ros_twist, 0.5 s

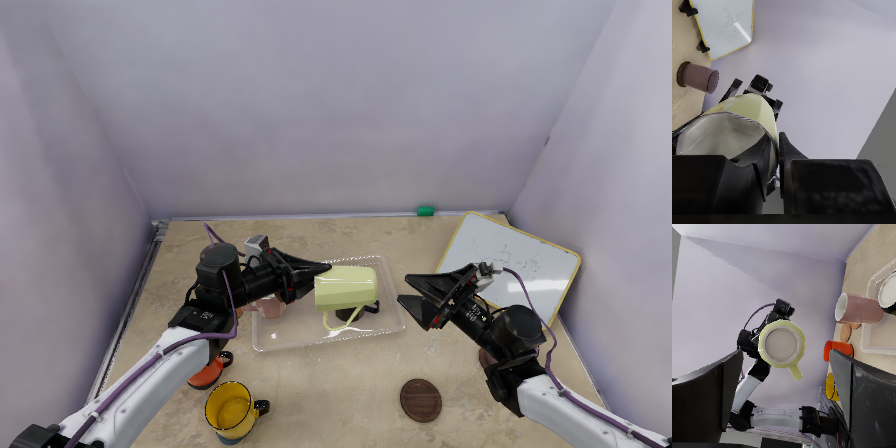R 319 -119 263, 74 66 12, 16 0 -99, 89. L 341 44 303, 49 -86 -13, 32 4 95, 6. Camera -50 45 837, 69 -4 -73, -5 -100 1

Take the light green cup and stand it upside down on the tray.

right_twist: {linear: {x: 0.000, y: 0.000, z: 0.000}, angular: {x: 0.00, y: 0.00, z: 0.00}}
right_gripper: {position: 0.089}
left_twist: {linear: {x: 0.000, y: 0.000, z: -0.001}, angular: {x: 0.00, y: 0.00, z: 0.00}}
left_gripper: {position: 0.000}
